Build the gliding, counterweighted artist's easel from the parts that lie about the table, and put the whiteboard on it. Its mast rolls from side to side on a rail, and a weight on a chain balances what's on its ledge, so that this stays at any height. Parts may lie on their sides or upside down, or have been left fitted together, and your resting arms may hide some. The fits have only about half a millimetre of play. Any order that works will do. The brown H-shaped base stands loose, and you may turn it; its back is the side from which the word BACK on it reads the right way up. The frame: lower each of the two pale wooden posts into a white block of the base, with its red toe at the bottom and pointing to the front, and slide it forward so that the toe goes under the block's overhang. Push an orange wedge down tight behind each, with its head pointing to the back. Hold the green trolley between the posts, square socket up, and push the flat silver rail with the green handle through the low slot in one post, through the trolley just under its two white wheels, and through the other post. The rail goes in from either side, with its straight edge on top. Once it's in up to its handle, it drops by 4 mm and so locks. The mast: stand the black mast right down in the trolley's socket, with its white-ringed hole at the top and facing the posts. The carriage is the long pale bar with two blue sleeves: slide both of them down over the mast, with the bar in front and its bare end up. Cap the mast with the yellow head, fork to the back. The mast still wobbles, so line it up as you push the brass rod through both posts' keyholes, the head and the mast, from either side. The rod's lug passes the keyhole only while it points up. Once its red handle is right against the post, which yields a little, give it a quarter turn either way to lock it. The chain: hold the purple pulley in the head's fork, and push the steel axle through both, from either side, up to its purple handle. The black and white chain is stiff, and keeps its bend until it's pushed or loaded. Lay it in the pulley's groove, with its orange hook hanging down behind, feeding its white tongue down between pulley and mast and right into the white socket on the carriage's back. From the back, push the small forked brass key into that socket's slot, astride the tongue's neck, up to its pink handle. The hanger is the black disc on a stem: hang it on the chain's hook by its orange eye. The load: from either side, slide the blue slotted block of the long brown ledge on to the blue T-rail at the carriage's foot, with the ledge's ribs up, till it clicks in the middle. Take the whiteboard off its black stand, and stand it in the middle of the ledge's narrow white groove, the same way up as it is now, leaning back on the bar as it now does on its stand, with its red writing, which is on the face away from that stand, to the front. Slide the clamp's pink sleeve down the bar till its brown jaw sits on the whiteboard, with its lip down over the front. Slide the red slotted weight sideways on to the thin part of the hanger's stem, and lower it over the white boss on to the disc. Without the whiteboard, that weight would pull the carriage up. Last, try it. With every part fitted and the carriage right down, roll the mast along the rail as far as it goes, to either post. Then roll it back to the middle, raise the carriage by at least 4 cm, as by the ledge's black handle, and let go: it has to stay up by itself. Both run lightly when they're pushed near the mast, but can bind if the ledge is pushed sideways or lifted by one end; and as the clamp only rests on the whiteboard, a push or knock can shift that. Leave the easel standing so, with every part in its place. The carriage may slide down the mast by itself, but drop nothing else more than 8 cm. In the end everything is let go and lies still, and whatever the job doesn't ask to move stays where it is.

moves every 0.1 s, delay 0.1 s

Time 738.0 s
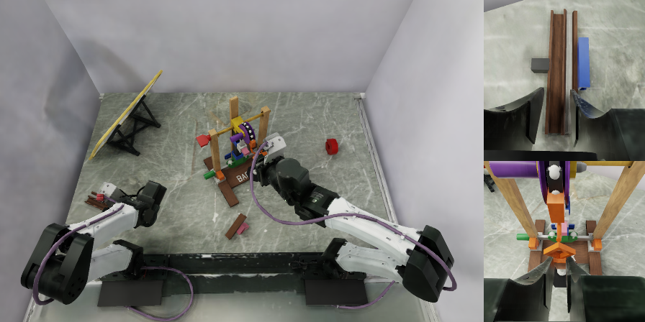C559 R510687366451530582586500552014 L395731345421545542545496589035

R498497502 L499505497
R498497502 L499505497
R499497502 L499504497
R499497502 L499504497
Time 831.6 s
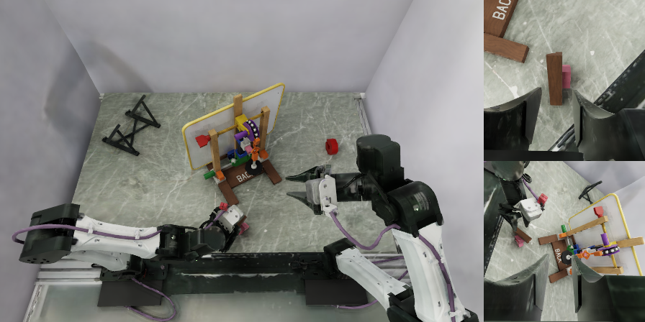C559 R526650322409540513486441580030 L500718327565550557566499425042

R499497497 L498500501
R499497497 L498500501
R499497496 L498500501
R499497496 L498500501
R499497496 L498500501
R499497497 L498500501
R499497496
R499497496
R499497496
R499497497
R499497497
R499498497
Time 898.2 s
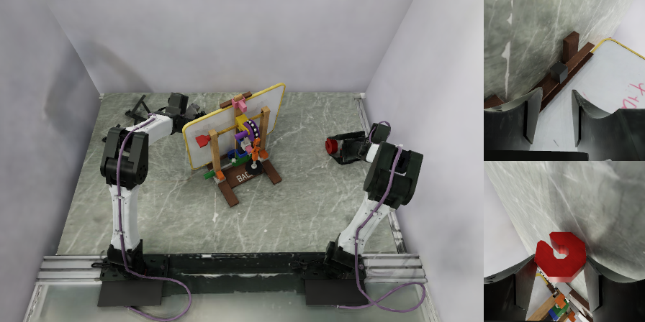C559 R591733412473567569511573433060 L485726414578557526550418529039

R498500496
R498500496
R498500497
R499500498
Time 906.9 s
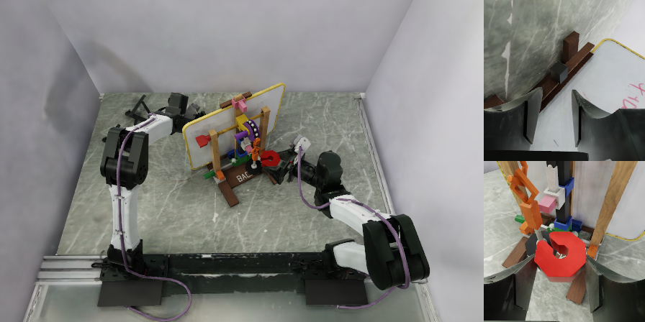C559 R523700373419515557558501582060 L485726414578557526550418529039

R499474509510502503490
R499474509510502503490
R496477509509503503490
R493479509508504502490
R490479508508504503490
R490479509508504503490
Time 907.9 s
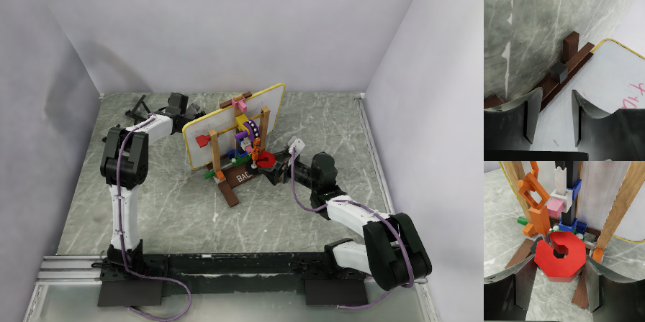C559 R519701372420516558559501581060 L485726414578557526550418529039

R493480510507503504490
R494481510507503504490
R495480511507503504490
R496478511508503504490
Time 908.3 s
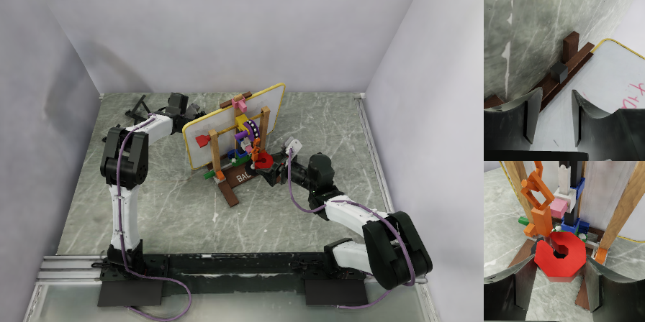C559 R517702371420517558559502581060 L485726414578557526550418529039

R498476511509503504490
R498476511509502504490
R498476511509502504490
R498476510509502504490
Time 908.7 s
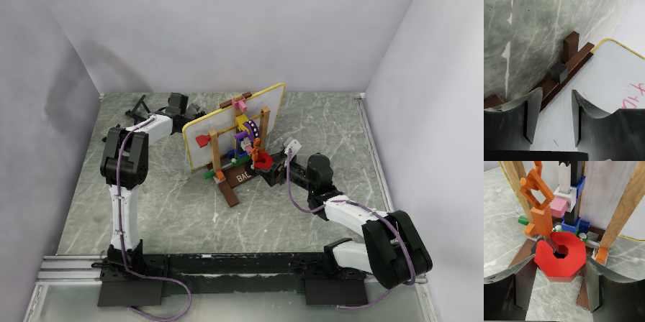C559 R517702371421518558559502580060 L485726414578557526550418529039

R498476510509502504490
R498476510509502504490
R496474511510502504490
R495472512511502504490
R493472512511502505490
R491472511510501505490
R490473510510502505490
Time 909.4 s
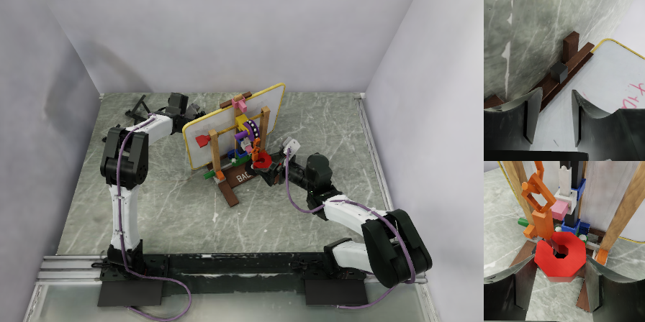C559 R516701372421517559560501580060 L485726414578557526550418529039

R489473509509502505490
R488473509509502505490
R489474510509502505490
R492474511509502505490
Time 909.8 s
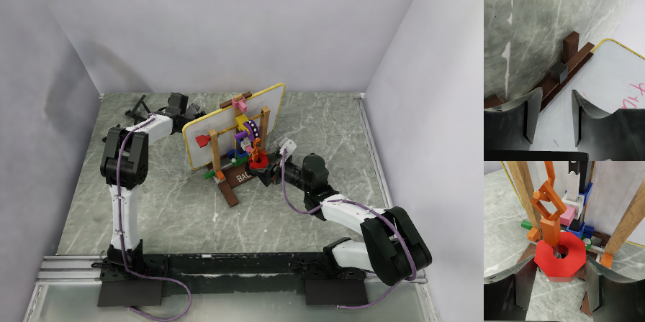C559 R512701371420517558559502581060 L485726414578557526550418529039

R493474511509502505490
R492473510509503505490
R491473510510502505490
R492473510510502505490
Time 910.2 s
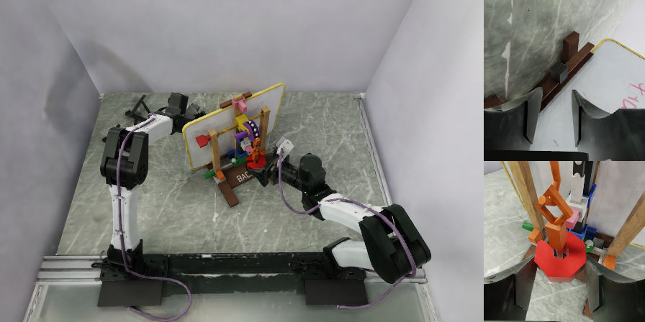C559 R511701371420517558559502581060 L485726414578557526550418529039

R495474511509502505490
R496473511509502505490
R497472511509502505490
R497473510509502505490
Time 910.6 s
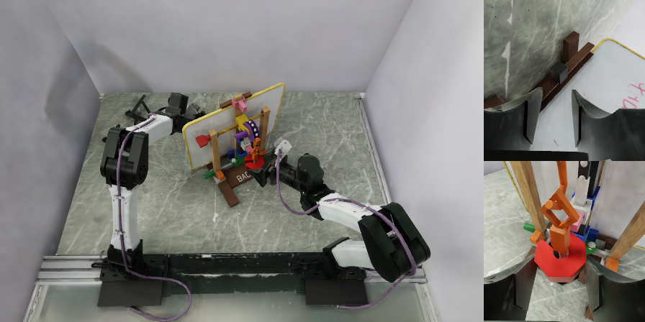C559 R510701371420516558559501581060 L485726414578557526550418529039

R497475509509502505490
R497475509509502505490
R497475509509502505490
R497475509509502505490
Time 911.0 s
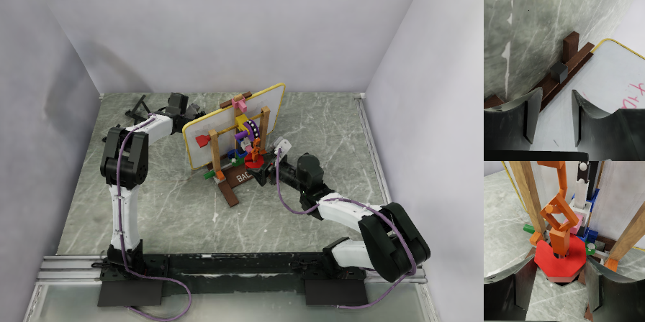C559 R510701371420516558559501581060 L485726414578557526550418529039

R498475509509502505490
R498479507508501505490
R499483506508500504490
R499484506508500504490
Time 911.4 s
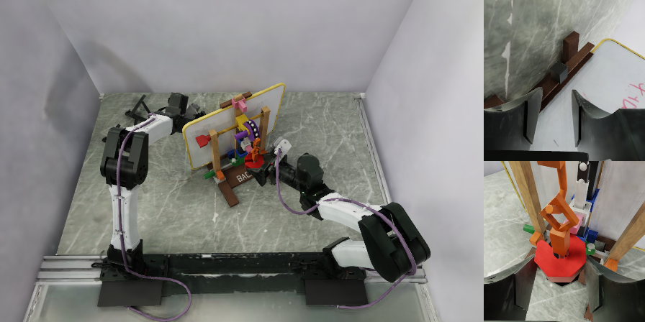C559 R510701371420516558559501580060 L485726414578557526550418529039

R500486507508501504490
R499487506508501504490
R499488505508500504490
R500490504508500504490
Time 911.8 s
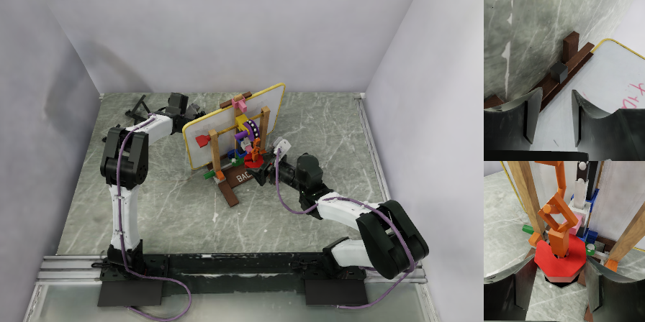C559 R509701372420516559559501580060 L485726414578557526550418529039

R501491504508501504490
R500493502507500504490
R501495501506500503490
R501497501505500502490
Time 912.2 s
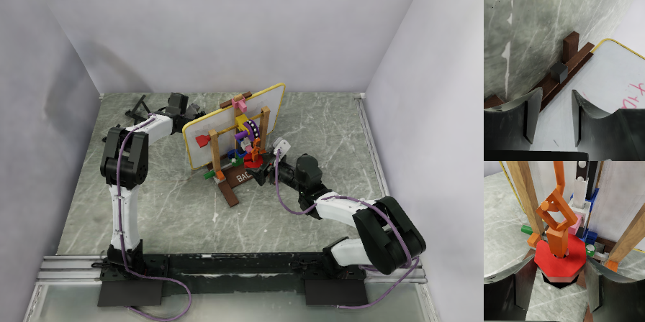C559 R509702372420515559559500581060 L485726414578557526550418529039

R501497500504500502490
R501496500504500502490
R502498499504500502490
R502500498503500501490
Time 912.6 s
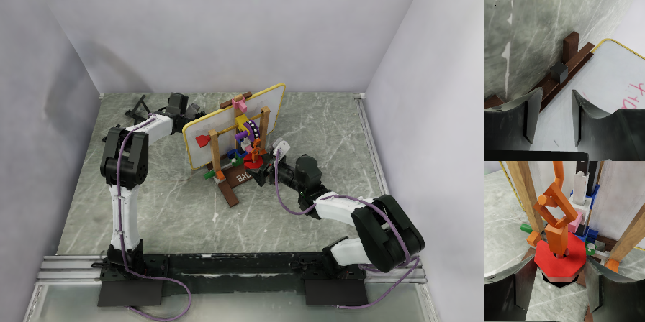C559 R509703372420515559559501581060 L485726414578557526550418529039

R502502497502500501490
R502504497501500500490
R502504497
R503504498
R503504498
R503504498
R502504497
R502504498
R502504498
R503504498
R503504498
R503504498
R502504498
R502504497
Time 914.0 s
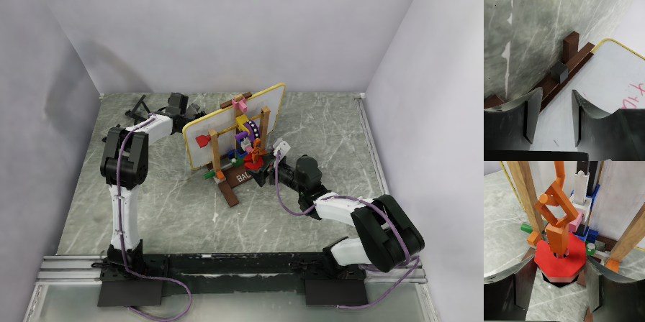C559 R509703372420515559559500581060 L485726414578557526550418529039

R502504498
R502504498
R502504499
R502504499
R502504498
R501504498
R501504498
R502504499
R502504499
R502504499
R501504498
R502504499
R502504499
R502494499502500501490
R502483500503500502490
R501479500505500502490
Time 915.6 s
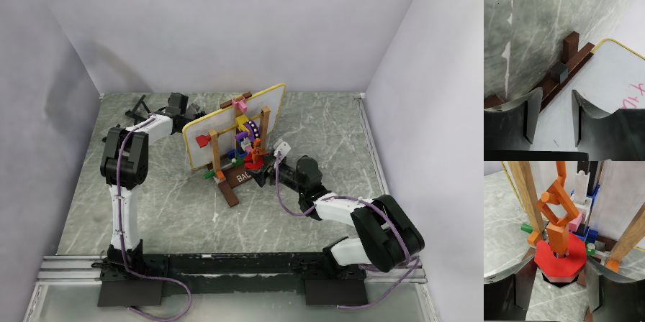C559 R509703372420514559559500581060 L485726414578557526550418530039

R501475501506500503490
R501475503506500503490
R500478504506500503490
R500479504506500503490
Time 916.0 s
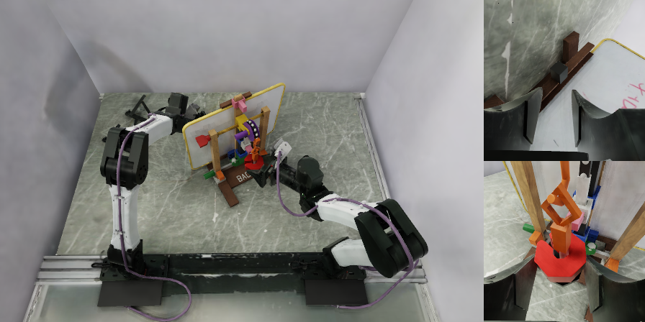C559 R510702371420515558559501581060 L485726414578557526550418530039

R500478505507501503490
R500478505507501503490
R500478505507501503490
R500478505507501503490
R500478505507501503490
R500478505507501503490
R500479505506501503490
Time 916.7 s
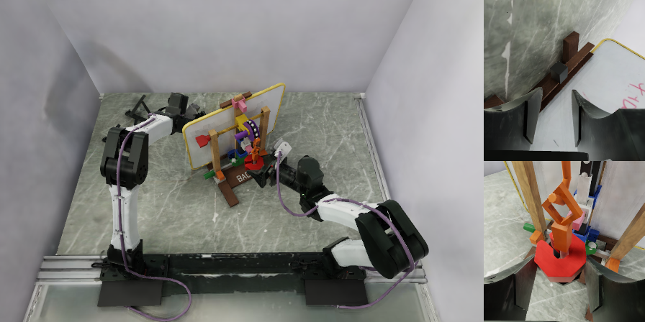C559 R510701371420514558559500581060 L485726414578557526550418530039

R500482506505501503490
R500487506504501502490
R500491505503501502490
R500492505503501501490
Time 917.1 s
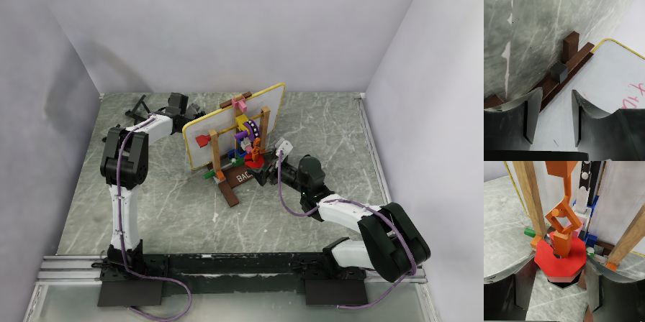C559 R510699371420512558559499581060 L485726414578557526550418530039

R500492505503501501490
R500497504501501501490
R501502504500501500490
R501505504499501500490
R501508504498501499490
R500510504
R500512504497501498490
R501513504496501498490
R501512504497500499490
R501513504497501499490
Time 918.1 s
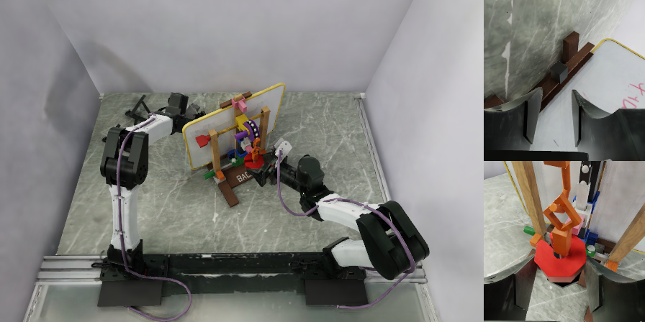C559 R510701371420514558559500581060 L485726414578557526550418530039

R500514504496500498490
R500511503497500499490
R500510503
R500511503497500499490
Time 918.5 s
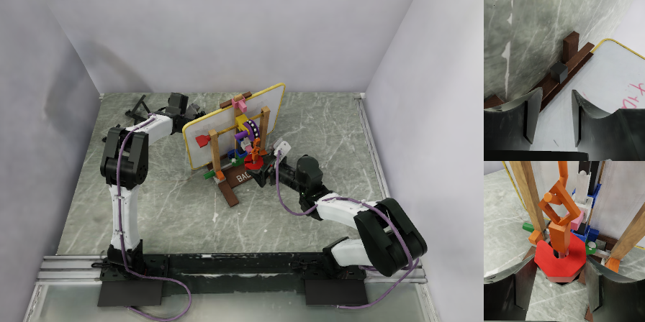C559 R510703371420516558559501581060 L485726414578557526550418530039

R500511503497500499490
R500508503
R500506503
R500506503
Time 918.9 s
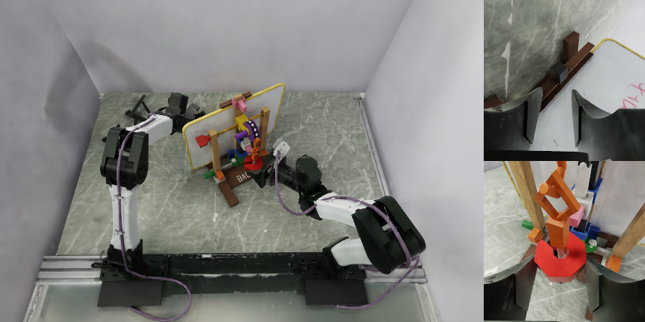C559 R510704371420517558559502581060 L485726414578557526550418530039

R500505503
R500504502
R500504501
R500504501
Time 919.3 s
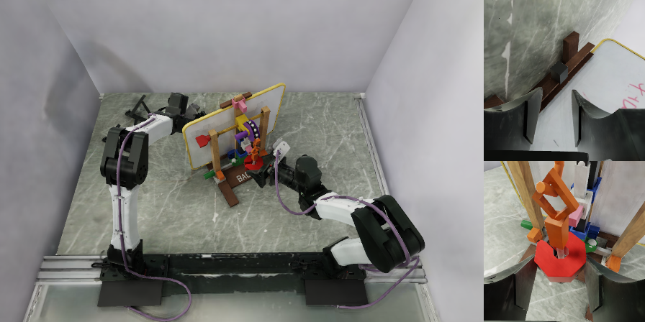C559 R510705372420517558559502581060 L485726414578557526550418530039

R500504501
R500504501
R500504501
R500504501
R500504501
R500504500
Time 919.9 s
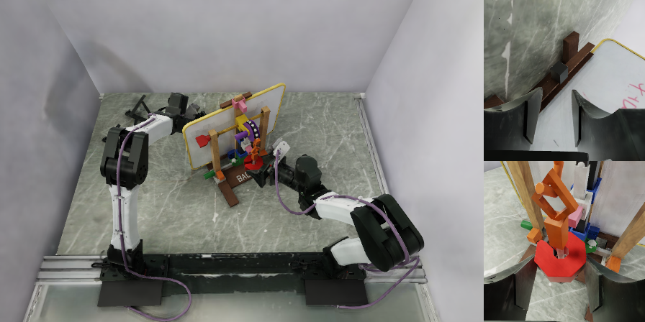C559 R509705372420517558559502581060 L485726414578557526550418530039

R501504500
R501504499
R501504499
R501504499
R501504499
R501504499
R501504499
R501504499
R501504499
R501504499
R501504499
R501504499
R501509498497501498490
R502514496495500497490
R503520495493500496490
R503525493491500495490
R503525493491501495523
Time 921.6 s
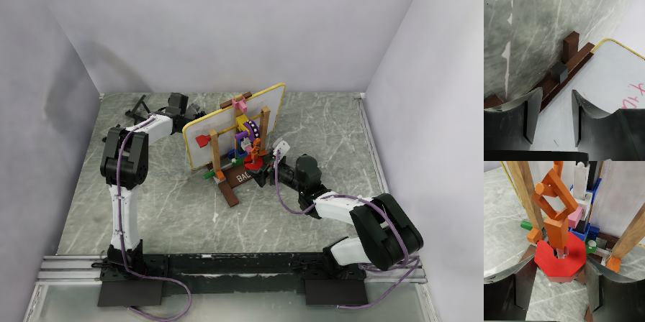C559 R509705372420517558559502581060 L485726414578557526550418530039

R503524493491501496523
R504524493491501496521
R503524493491500496500
R503524493492500495500
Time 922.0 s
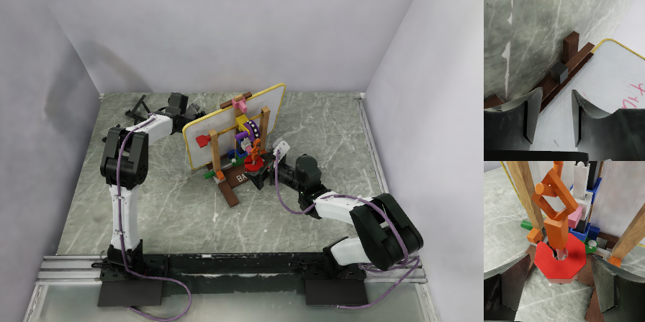C559 R509705372420517557559502581082 L485726414578557526550418530039

R504524493492501495500
R504524493492501495500
R509522489492501496500
R514520485492500496500
R521515480493500496500
R526514473492500496500
R523517471489498493500
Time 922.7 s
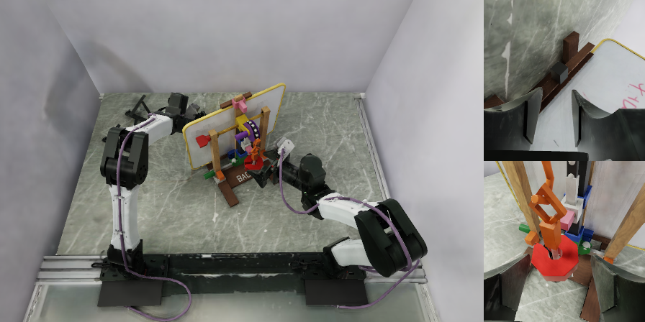C559 R514699372421512560560500580082 L485726414578557526550418530039

R520521473487497491500
R518525474483496487500
R519524476482495485500
R520518476482495484500
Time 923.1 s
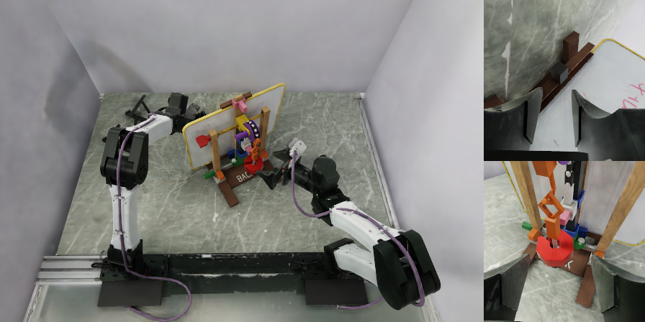C559 R520694368421516560560499580082 L485726414578557526550418530039

R520516476482494484500
R520521473481494484500
R520523472480494484500
R517525472481494485500
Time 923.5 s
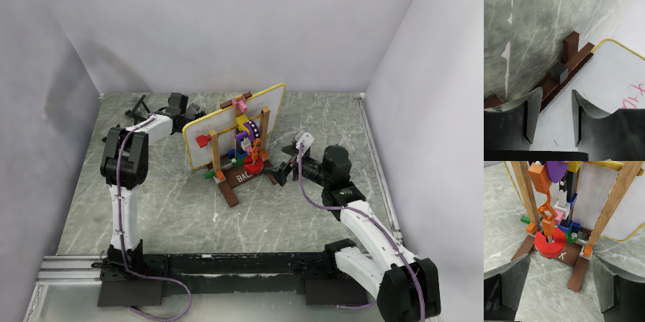C559 R526687366423525558559494581082 L485726414578557526550418530039

R515523473482494487500
R509527475483495490500
R505530477485496493500
R501531479486496495500
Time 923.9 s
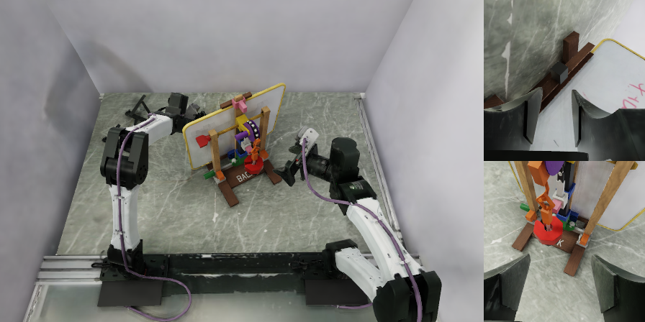C559 R530686364424534555557494582082 L485726414578557526550418530039

R500528482488497496500
R500526484489497497500
R500525485489497497500
R500524485489497497500
